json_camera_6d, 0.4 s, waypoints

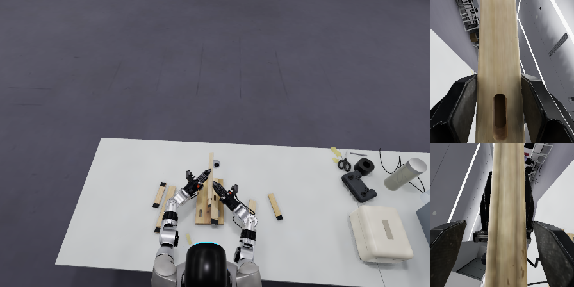R -3 185 1123, -69 -69 23, -4 34 94, 58. L -27 132 1151, 72 -64 27, 3 -36 -93, 34. Camera 1207, 3 -57 -82
{"right": {"position": [-0.003, 0.185, 1.123], "rotation": [0.727, -0.634, 0.263, -0.039, 0.344, 0.938], "gripper": 0.058}, "left": {"position": [-0.027, 0.132, 1.151], "rotation": [-0.692, -0.682, 0.238, 0.033, -0.359, -0.933], "gripper": 0.034}}

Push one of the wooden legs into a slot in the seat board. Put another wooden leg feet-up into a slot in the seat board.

{"right": {"position": [-0.018, 0.175, 1.134], "rotation": [0.731, -0.631, 0.260, -0.021, 0.360, 0.933], "gripper": 0.050}, "left": {"position": [-0.027, 0.132, 1.151], "rotation": [-0.693, -0.681, 0.237, 0.033, -0.358, -0.933], "gripper": 0.000}}
